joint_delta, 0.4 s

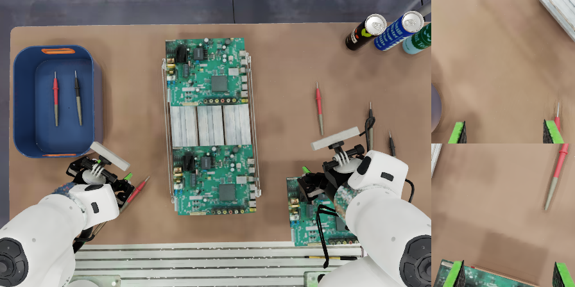R joints 10 -27 14 -151 0 142 1, 432 -242 165, 32 2 -95, 36 -93 10, 77. L joints -23 -22 0 -160 -2 160 14, 422 239 99, 34 -15 -93, -56 -83 -7, 65. Camera 455 0 846, 4 -1 -100, -1 -100 1

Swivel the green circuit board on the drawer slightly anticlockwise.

R502417496469533379543489 L485459501481494424505480
